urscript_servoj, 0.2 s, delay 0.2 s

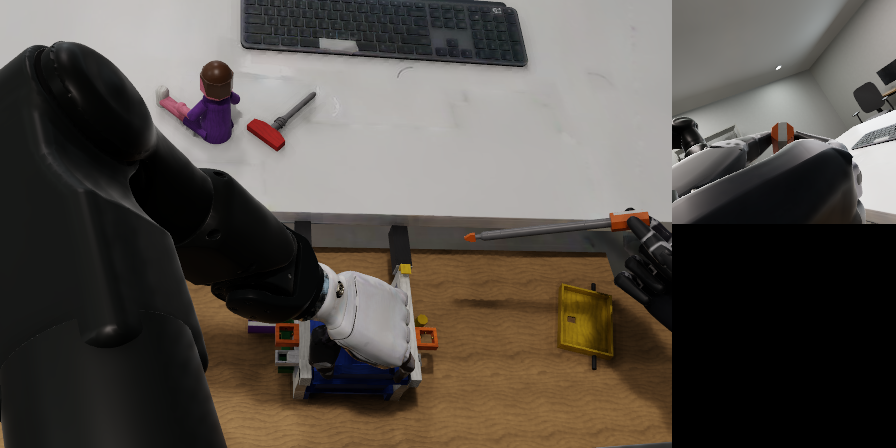R joints -10 -47 29 -15 86 -2 -21, 438 -195 159, 54 71 46, 82 -29 -50, 17, tips -22 94 166, -23 134 173, -27 102 120, -46 104 116, -64 103 111. L joints -85 29 -129 -3 24 -1 20, 328 55 -5, -4 -3 -100, 0 -100 3, 64, tips -6 78 167, -6 156 177, 7 99 121, 26 105 118, 44 109 116. Camera 8 192 713, 57 -13 -81, -2 -99 14
servoj([-0.1776, -0.8211, 0.5134, -0.2640, 1.5002, -0.0360, -0.3731]) # right
rq_move(211) # right
set_thumb([-0.022, 0.094, 0.166]) # right
set_index([-0.023, 0.134, 0.173]) # right
set_middle([-0.027, 0.102, 0.120]) # right
set_ring([-0.046, 0.104, 0.116]) # right
set_little([-0.064, 0.103, 0.111]) # right
servoj([-1.4914, 0.4987, -2.2501, -0.0611, 0.4200, -0.0164, 0.3424]) # left
rq_move(80) # left
set_thumb([-0.006, 0.078, 0.167]) # left
set_index([-0.006, 0.156, 0.177]) # left
set_middle([0.007, 0.099, 0.121]) # left
set_ring([0.026, 0.105, 0.118]) # left
set_little([0.044, 0.109, 0.116]) # left

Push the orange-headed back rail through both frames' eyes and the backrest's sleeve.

servoj([-0.1178, -0.8146, 0.5137, -0.2621, 1.7305, 0.0302, -0.4431]) # right
rq_move(255) # right
set_thumb([-0.022, 0.093, 0.166]) # right
rq_move(203) # left
set_thumb([-0.006, 0.077, 0.167]) # left
set_middle([0.007, 0.099, 0.122]) # left
